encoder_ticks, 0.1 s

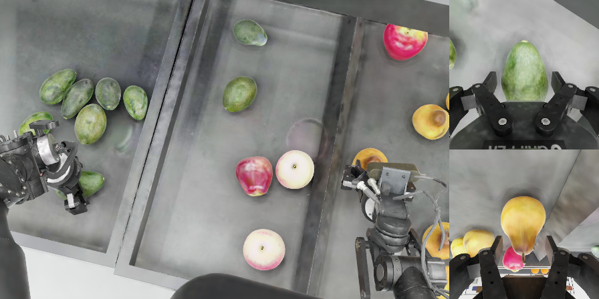R joints 35 4 39 29 -124 10 -12, 495 -175 81, 65 8 -75, -12 99 0, 62. L joints -47 24 34 -33 -68 3 30, 288 400 22, 5 -8 -100, -85 -53 0, 79. Camera 93 17 1297, 27 9 -96, 30 -95 0
2451,2092,2487,2373,642,2165,1915,62,1517,2322,2433,1675,1276,2077,2385,79

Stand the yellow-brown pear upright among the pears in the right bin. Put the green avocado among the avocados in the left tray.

2431,2066,2489,2443,644,2187,1884,62,1495,2348,2437,1626,1280,2089,2370,80
